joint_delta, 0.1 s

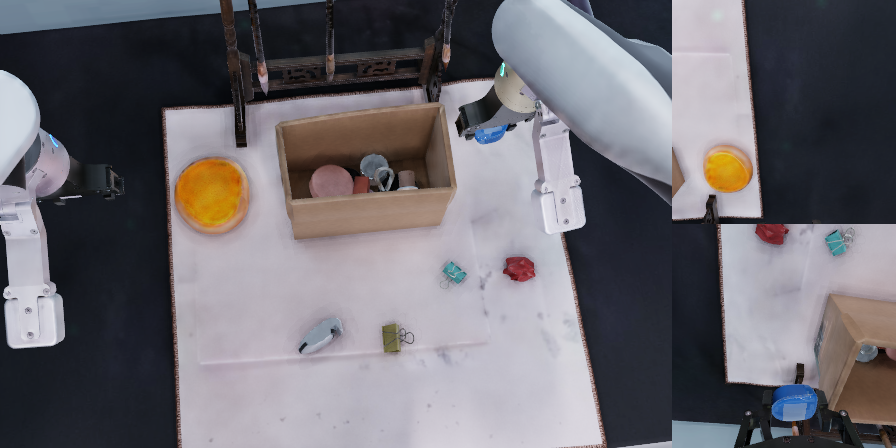R joints 101 17 -121 -49 -30 -60 32, 592 -143 160, 19 4 -98, -20 98 0, 41. L joints -107 50 113 -82 24 -50 -56, 513 297 198, 22 0 -97, -5 100 -1, 44. Camera 170 48 999, 35 -1 -94, -4 -100 0

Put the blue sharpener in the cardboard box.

R527464495491618517596459 L500500500500500500500499
